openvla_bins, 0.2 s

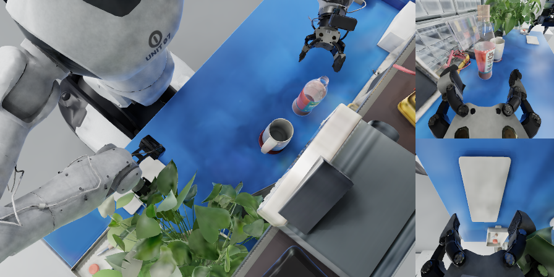R -206 131 991, 1 24 97, 78 61 -16, 107. L 332 -218 995, -27 95 -14, -96 -27 7, 102. Camera 1050, 0 -23 -97

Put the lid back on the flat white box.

127 131 146 128 126 128 229 128 128 128 128 128 128 220
